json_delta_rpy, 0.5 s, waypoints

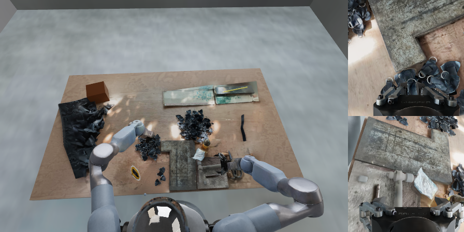R 391 -323 141, 25 49 -84, 94 8 33, 102. L 590 115 77, 3 -30 -95, -90 40 -16, 19. Camera 63 -29 1414, 50 -1 -87, -2 -100 0

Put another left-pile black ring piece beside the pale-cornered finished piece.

{"right": {"position": {"x": -0.1, "y": -0.1, "z": -0.1}, "grip": 1.00}, "left": {"position": {"x": -166.9, "y": -2.7, "z": -13.8}, "rotation": {"roll": 2.6, "pitch": 7.2, "yaw": 8.1}, "grip": 0.00}}
